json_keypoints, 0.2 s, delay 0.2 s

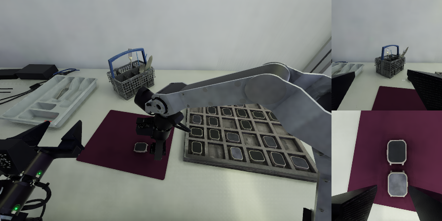R 262 45 49, 1 19 -98, 100 -4 1, 52. L 241 296 202, 100 1 -4, 1 -100 2, 88. Camera 32 8 481, 69 1 -73, 1 -100 -1
{"right": {"points": [260.1, 22.3, 166.4, 225.9, 46.6, 48.4, 297.6, 43.6, 48.8]}, "left": {"points": [121.3, 295.1, 206.4, 241.6, 242.0, 203.0, 240.9, 349.7, 201.2]}}

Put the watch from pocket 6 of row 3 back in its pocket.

{"right": {"points": [269.8, 21.8, 168.7, 235.4, 47.3, 51.0, 306.9, 44.3, 51.3]}}
